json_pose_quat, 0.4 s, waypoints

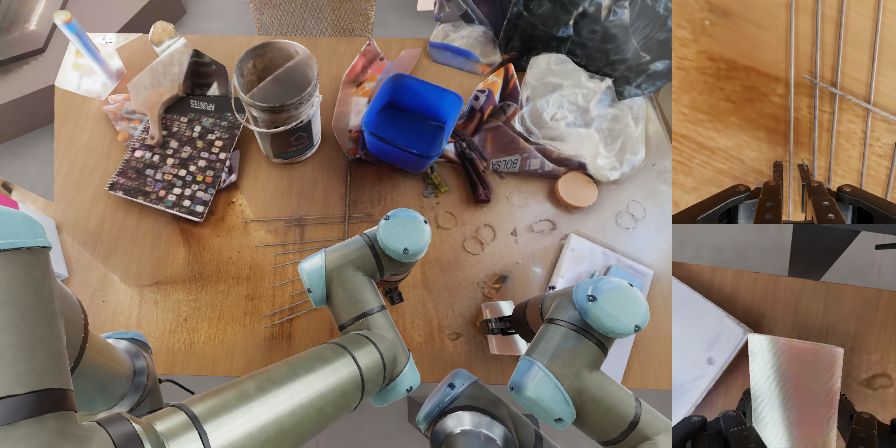R 242 -331 45, 0 0 -100, -11 99 0, 65. L 336 -82 23, 0 0 -100, 92 38 -1, 14. Camera 172 9 794, 36 1 -93, 3 -100 -1
{"right": {"position": [0.242, -0.331, 0.045], "rotation": [0.001, 0.057, -0.998, 0.002], "gripper": 0.065}, "left": {"position": [0.336, -0.082, 0.023], "rotation": [0.000, -0.555, -0.832, 0.003], "gripper": 0.014}}

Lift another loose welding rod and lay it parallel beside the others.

{"right": {"rotation": [0.001, 0.057, -0.998, 0.001], "gripper": 0.048}, "left": {"position": [0.388, -0.061, 0.041], "rotation": [0.001, -0.418, -0.908, 0.002]}}
